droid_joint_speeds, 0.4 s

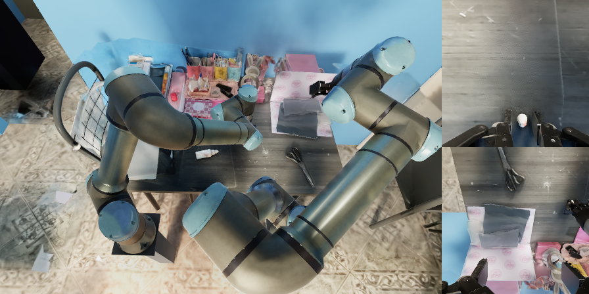R joints 44 -126 111 -96 -70 -41, 377 -369 411, 47 0 -88, 2 100 1, 88. L joints 36 -59 100 -131 -90 -53, 467 -122 12, 0 0 -100, 1 100 0, 28. Camera -184 -14 996, 51 -1 -86, 2 -100 2

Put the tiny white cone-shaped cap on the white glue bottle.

[0.00, 0.00, 0.00, 0.00, 0.00, 0.00, 0.00, 0.00, -0.01, -0.01, 0.02, 0.00, 0.00, 0.68]
